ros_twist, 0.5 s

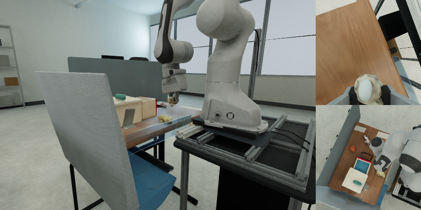R 256 -54 82, -20 4 -98, -91 37 20, 26. Camera -238 576 229, 68 -70 -22, -72 -70 0

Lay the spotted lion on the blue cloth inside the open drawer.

twist: {linear: {x: 0.114, y: 0.147, z: 0.134}, angular: {x: 0.06, y: 0.21, z: 0.47}}
gripper: {position: 0.024}
